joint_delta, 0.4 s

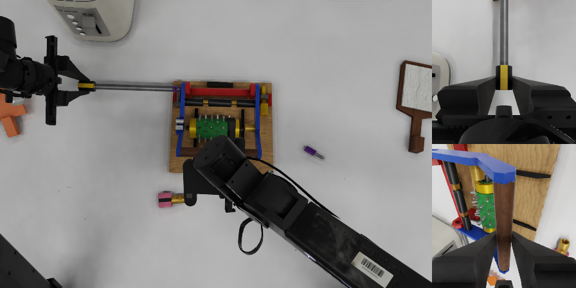R joints 51 97 74 -36 13 -47, 302 -3 105, 49 25 -83, -86 1 -51, 19. L joints 10 121 100 -61 33 -78, 449 286 74, 22 -50 -84, -97 1 -26, 22. Camera 160 5 759, 24 0 -97, 2 -100 0

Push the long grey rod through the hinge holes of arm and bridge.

R500500500500500500481 L483492486517496478478
